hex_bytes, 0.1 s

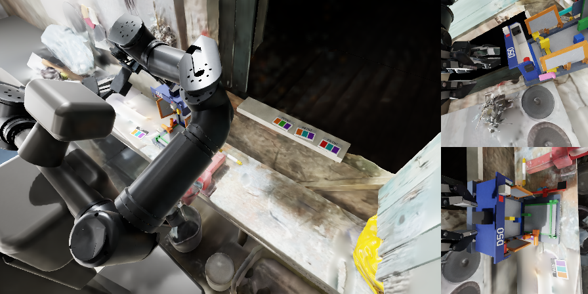R -186 496 701, 31 87 38, -76 -1 65, 39. L -348 495 705, 94 -17 31, -35 -34 88, 18. Camera 824, 0 77 64, 100 0 0

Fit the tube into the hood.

8077FF800800800800A11800800800800800800D4A
